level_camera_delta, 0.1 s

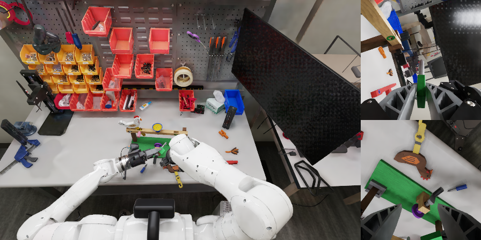R -24 858 439, -17 92 34, -82 6 -58, 47. L -77 848 469, 93 -9 36, 4 -94 -33, 10. Camera 1046, 3 78 62, 100 -3 0

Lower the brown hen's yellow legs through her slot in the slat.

R518524497491516501501 L500500500500500500490
